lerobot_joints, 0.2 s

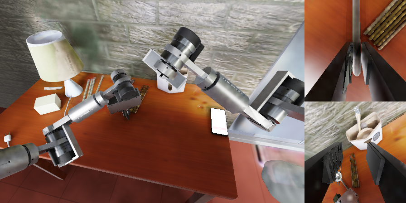R joints -10 96 55 -82 -6 102 93, 665 19 267, 81 3 -58, -33 -80 -50, 38. L joints 25 96 -61 -75 -14 112 -85, 606 202 38, 22 13 -97, 50 -87 0, 13. Base. Head 6 48. Camera 174 4 621, 66 9 -74, 11 -99 -2
{"right_j1.pos": -10.3, "right_j2.pos": 96.1, "right_j3.pos": 55.5, "right_j4.pos": -82.5, "right_j5.pos": -5.7, "right_j6.pos": 101.8, "right_j7.pos": 93.5, "right_grip.pos": 53, "left_j1.pos": 24.8, "left_j2.pos": 95.9, "left_j3.pos": -61.5, "left_j4.pos": -74.8, "left_j5.pos": -14.2, "left_j6.pos": 112.3, "left_j7.pos": -85.2, "left_grip.pos": 18, "forward.pos": 0.0, "left.pos": 0.0, "turn_left.pos": 0.0, "pan.pos": 6.0, "tilt.pos": 47.9}

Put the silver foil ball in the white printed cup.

{"right_j1.pos": -10.3, "right_j2.pos": 96.1, "right_j3.pos": 55.5, "right_j4.pos": -82.5, "right_j5.pos": -5.7, "right_j6.pos": 101.8, "right_j7.pos": 93.5, "right_grip.pos": 51, "left_j1.pos": 25.0, "left_j2.pos": 95.4, "left_j3.pos": -58.8, "left_j4.pos": -76.2, "left_j5.pos": -11.2, "left_j6.pos": 110.5, "left_j7.pos": -81.9, "left_grip.pos": 0, "forward.pos": 0.0, "left.pos": 0.0, "turn_left.pos": 0.0, "pan.pos": 5.8, "tilt.pos": 47.9}
